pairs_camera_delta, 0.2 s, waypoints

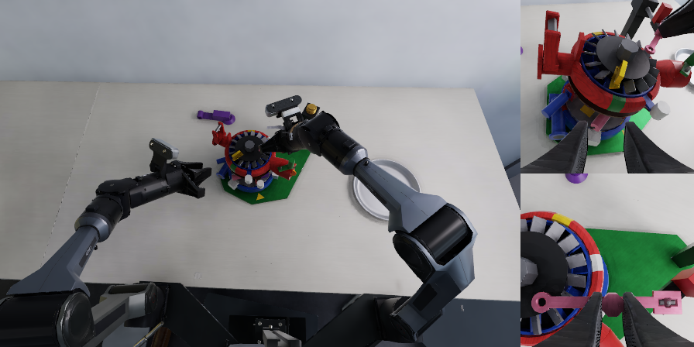R 58 -86 788, -23 -3 97, 92 -34 21, 15. L -142 -9 748, 65 -27 71, 75 41 -52, 26. Camera 871, 0 -42 -91

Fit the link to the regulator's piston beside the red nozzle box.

R: position x=+0 y=+2 z=+4 rotation rx=-0.1 ry=+0.0 rz=+0.0 grip=-15 | L: rotation rx=+0.1 ry=+0.0 rz=+0.0 grip=+1
